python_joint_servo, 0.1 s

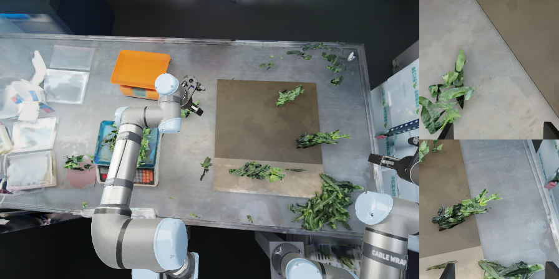R joints -104 -74 -103 -72 90 0, 420 -549 386, 36 -9 -93, -25 -97 0, 87. L joints -89 -114 -80 -68 82 36, 694 145 208, 14 -14 -98, -59 -81 4, 87. Camera 298 6 1137, 25 6 -97, 1 -100 -5
right.servo_j([-1.819, -1.290, -1.794, -1.249, 1.567, 0.004])
right.gripper.move(0.087)
left.servo_j([-1.557, -1.997, -1.397, -1.185, 1.429, 0.626])
left.gripper.move(0.087)

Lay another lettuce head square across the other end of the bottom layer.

right.gripper.move(0.088)
left.servo_j([-1.752, -2.138, -1.269, -1.116, 1.367, 0.671])
left.gripper.move(0.088)
